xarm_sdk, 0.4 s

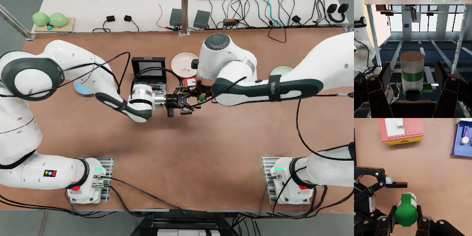R 339 -72 222, -1 0 -100, -2 -100 0, 35. L 339 -66 182, -1 -100 0, 100 -1 0, 69. Camera -11 32 940, 33 2 -95, -1 -100 -3
right.set_servo_cartesian([338.5, -71.7, 222.0, -179.7, 0.3, -1.1])
right.set_gripper_position(336)
left.set_servo_cartesian([339.0, -65.5, 181.8, 52.7, 89.7, -37.7])
left.set_gripper_position(661)

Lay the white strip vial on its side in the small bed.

right.set_servo_cartesian([338.8, -71.7, 222.7, -179.7, 0.2, -1.1])
right.set_gripper_position(2)
left.set_servo_cartesian([336.4, -62.7, 182.9, 81.8, 89.8, -8.9])
left.set_gripper_position(659)
